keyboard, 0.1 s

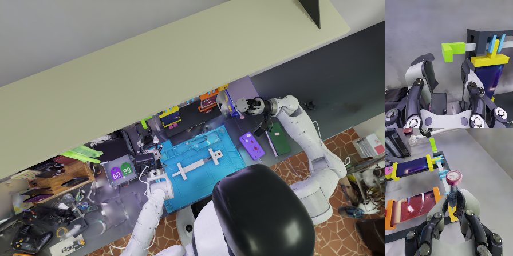R 188 909 342, -96 -25 -11, 23 -96 18, 13. L -189 913 227, -23 -26 94, 97 0 24, 40. Camera 1228, 0 96 27, 100 0 0

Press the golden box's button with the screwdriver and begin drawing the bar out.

R> d1 f3 k1 q1 l2 x13
